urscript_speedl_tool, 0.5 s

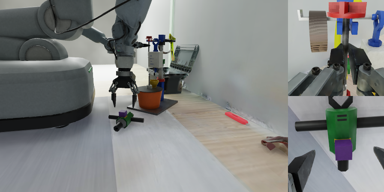R -84 244 694, -3 99 -13, 97 -1 -26, 81. L 26 -3 1076, 84 2 -53, -53 1 -85, 8. Camera 331, 0 27 96, 100 0 0

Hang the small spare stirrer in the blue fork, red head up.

speedl(in_tool([0.000, 0.000, 0.000, 0.00, 0.00, 0.00]), a=5) # right
rq_move(48) # right
speedl(in_tool([-0.002, 0.000, 0.024, 0.00, 0.00, 0.00]), a=5) # left
rq_move(255) # left
